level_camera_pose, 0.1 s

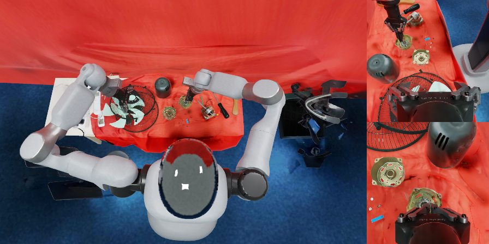R 19 1259 544, -30 95 5, 20 1 98, 4. L -239 1078 435, 47 88 -6, -14 0 -99, 100. Camera 1287, 0 95 30, 100 0 0
R505815386470595505520501598004 L440770359547588494486500401100

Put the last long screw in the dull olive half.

R505816387471596505519500598019 L440770359547588494486500401099
